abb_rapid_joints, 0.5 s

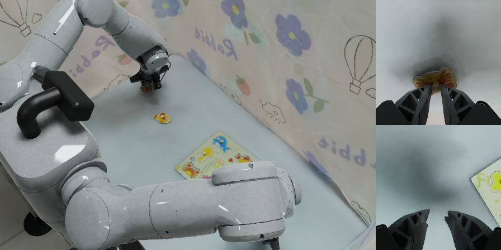R joints 48 -50 -91 -109 -2 -19 25, 356 -349 71, 4 -2 -100, 50 86 0, 27. L joints -25 -73 86 -82 -50 12 -32, 462 371 30, 8 35 -93, -98 22 0, 11. Camera -77 -540 1112, 39 48 -79, 77 -63 0
T_ROB_R: MoveAbsJ [47.5,-49.5,-91.4,-108.8,-2.1,-19.4,25.2], vmax, fine, tool0;
T_ROB_R: g_MoveTo 26.7;
T_ROB_L: MoveAbsJ [-25.4,-73.3,86.5,-82.2,-50.1,12.2,-32.4], vmax, fine, tool0;
T_ROB_L: g_MoveTo 10.5;

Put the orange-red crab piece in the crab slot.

T_ROB_R: MoveAbsJ [46.9,-49.8,-92.2,-104.6,6.2,-22.2,27.1], vmax, fine, tool0;
T_ROB_R: g_MoveTo 26.9;
T_ROB_L: MoveAbsJ [-34.2,-77.1,85.5,-95.1,-45.3,12.5,-29.2], vmax, fine, tool0;
T_ROB_L: g_MoveTo 0.0;
